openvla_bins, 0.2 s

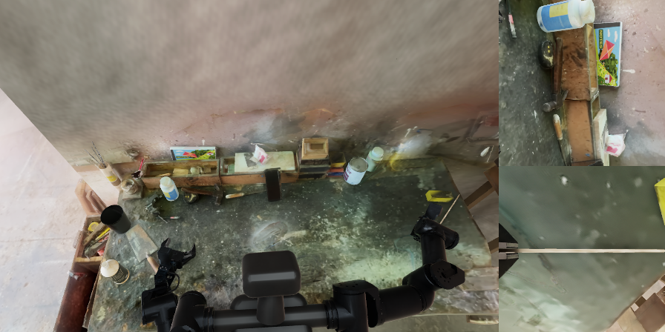R 832 332 1336, 60 37 71, 65 29 -70, 5. L -286 320 1256, 22 -61 76, 97 18 -14, 107. Camera 1336, -2 -57 -82

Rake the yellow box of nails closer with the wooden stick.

127 121 134 127 121 121 0 128 128 128 128 128 128 255
